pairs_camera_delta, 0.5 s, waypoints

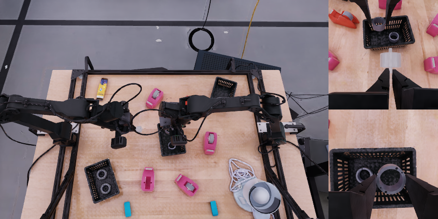R 26 84 1005, -34 39 85, -13 -92 37, 34. L -123 78 930, 63 30 72, 2 92 -40, 3. Camera 1060, 3 -40 -92

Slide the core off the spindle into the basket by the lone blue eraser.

R: position x=+5 y=+2 z=+7 rotation rx=+0.0 ry=+5.5 rz=-2.9 grip=-34 | L: position x=+0 y=+0 z=+0 grip=-3
